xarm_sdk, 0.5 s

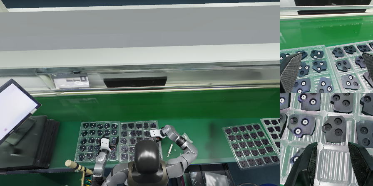R 236 -56 39, -10 63 -77, 99 13 -1, 39. L 234 219 147, 93 -24 -27, -23 -97 5, 82. Camera -128 38 1177, 56 -1 -83, -3 -100 -1
right.set_servo_cartesian([236.0, -56.4, 39.1, -179.0, -39.6, 97.0])
right.set_gripper_position(403)
left.set_servo_cartesian([233.9, 218.8, 147.4, 170.0, -73.9, -3.9])
left.set_gripper_position(850)

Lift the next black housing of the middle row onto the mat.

right.set_servo_cartesian([240.5, -43.5, 35.1, -179.8, -39.8, 99.1])
right.set_gripper_position(398)
